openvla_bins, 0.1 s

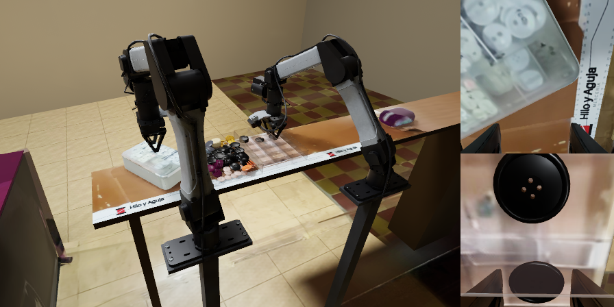R 168 -78 1140, 2 84 54, -40 -49 78, 47. L -223 -29 841, 1 84 54, 39 49 -78, 47. Camera 578, 0 -84 -55

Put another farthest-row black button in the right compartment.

126 114 121 135 124 134 120 128 128 128 128 128 128 125
